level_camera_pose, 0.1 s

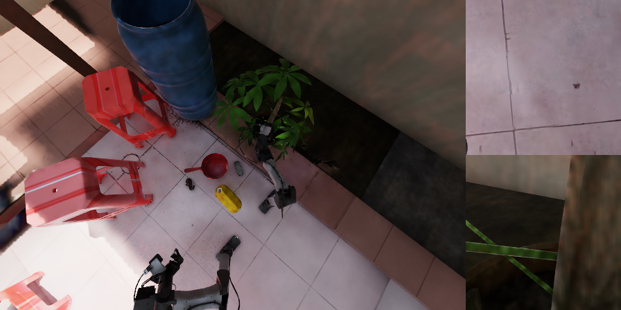R 211 820 399, 27 12 96, 96 -5 -27, 79. L -338 824 -367, -34 88 33, 70 0 71, 98. Camera 1137, 0 97 23, 100 0 0
R553705350527512596596495473079 L416706158466588533570500571098

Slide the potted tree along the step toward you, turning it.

R552705347556511582583498444078
